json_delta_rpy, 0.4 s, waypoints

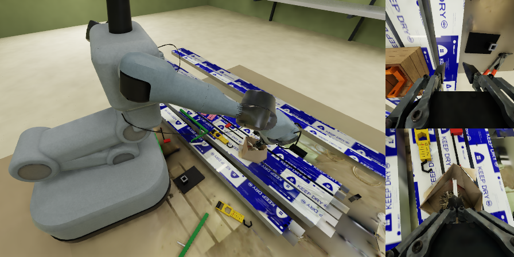R 573 -211 145, 2 45 -89, 99 14 10, 0. L 168 497 209, -11 16 -98, -97 -24 7, 43. Camera -43 -671 973, 29 64 -71, 91 -41 0

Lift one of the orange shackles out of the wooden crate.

{"right": {"position": {"x": -0.2, "y": -0.1, "z": -0.1}}, "left": {"position": {"x": 154.9, "y": 45.2, "z": 48.1}, "rotation": {"roll": -2.4, "pitch": -4.6, "yaw": 1.4}, "grip": 0.43}}
